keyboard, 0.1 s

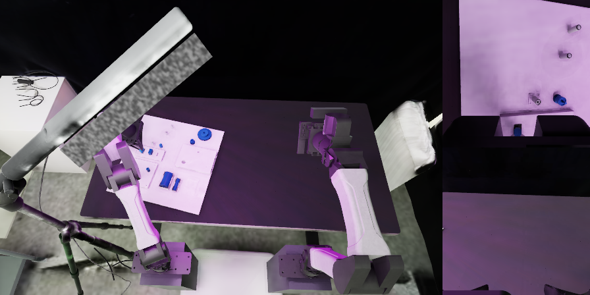R 282 759 440, 0 66 75, 100 0 -1, 73. L -355 960 548, 26 95 19, 95 -22 -22, 7. Camera 998, -2 87 50, 100 2 0

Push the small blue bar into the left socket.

L> d1 f1 w1 i2 j1 x7
